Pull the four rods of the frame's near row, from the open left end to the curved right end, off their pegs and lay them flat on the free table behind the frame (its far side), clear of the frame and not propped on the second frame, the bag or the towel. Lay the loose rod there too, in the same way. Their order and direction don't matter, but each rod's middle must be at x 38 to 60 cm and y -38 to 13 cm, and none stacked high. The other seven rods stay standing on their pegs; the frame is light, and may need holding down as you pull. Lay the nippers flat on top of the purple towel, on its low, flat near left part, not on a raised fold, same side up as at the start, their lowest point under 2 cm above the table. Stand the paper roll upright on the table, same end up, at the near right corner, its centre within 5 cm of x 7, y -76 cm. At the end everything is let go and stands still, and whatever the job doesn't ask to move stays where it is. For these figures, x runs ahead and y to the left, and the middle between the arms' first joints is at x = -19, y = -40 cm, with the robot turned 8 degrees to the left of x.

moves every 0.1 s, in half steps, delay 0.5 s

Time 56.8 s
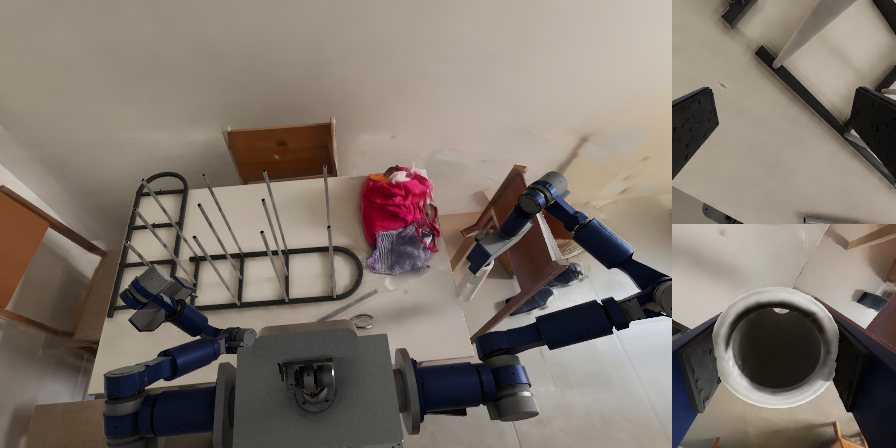C557 R595744364492600502581505559050e648672314 L378773352495595530568481571086e419758322

R456516454506456503490e484580547
R461516462508456499490e475568554
R463516459509448493490e462566565
R461516458511444491490e451570574
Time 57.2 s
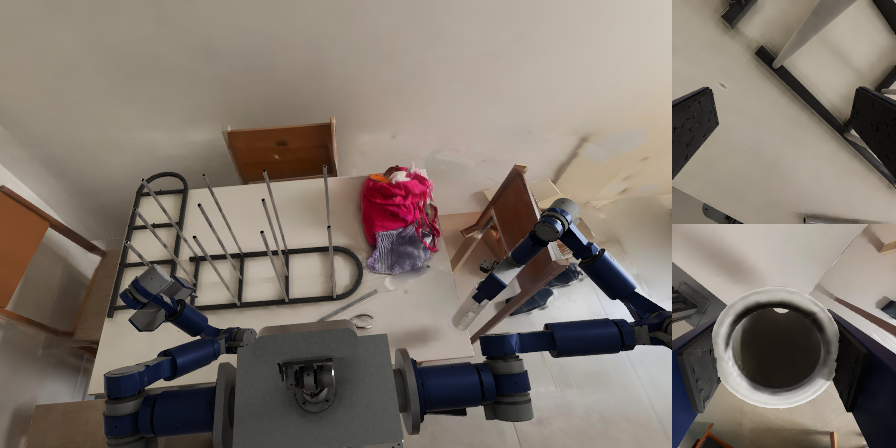C557 R592748349485599496569513571050e655690309 L378773352495595530568481571086e419758322

R467512467511450491490e445576575
R485506485509472493490e446588566
R496500498507486495490e449602558
R498500500502494498490e451614554
